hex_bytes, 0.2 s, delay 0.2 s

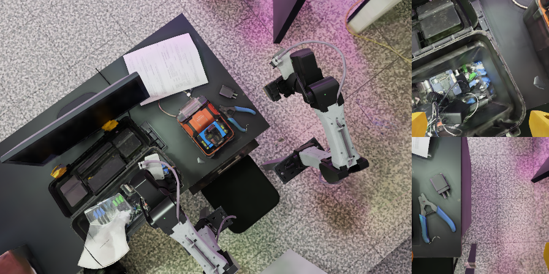R 242 1121 315, -28 88 38, 80 -1 61, 94. L -154 1162 6, -18 88 44, 94 3 33, 75. Camera 1429, 0 99 11, 100 0 0

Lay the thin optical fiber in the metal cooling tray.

8008008008008008000007FF9068BE73C81A985618
